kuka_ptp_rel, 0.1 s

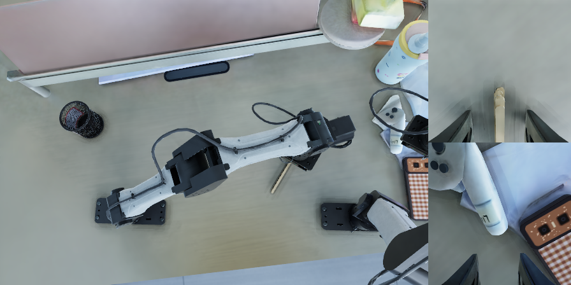R joints -30 67 48 -63 0 2, 178 -414 106, 13 -8 -99, -52 -85 0, 32. L joints -70 144 124 -71 0 -39, 160 -143 13, -1 1 -100, -52 -85 -1, 42. Camera -7 -7 860, 24 10 -97, 3 -100 -10

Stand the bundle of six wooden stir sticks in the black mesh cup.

R: GRIP(32.8)
L: PTP_REL {A1 -0.03, A2 -0.01, A3 0.03, A4 -0.05, A5 -0.01, A6 -0.02}
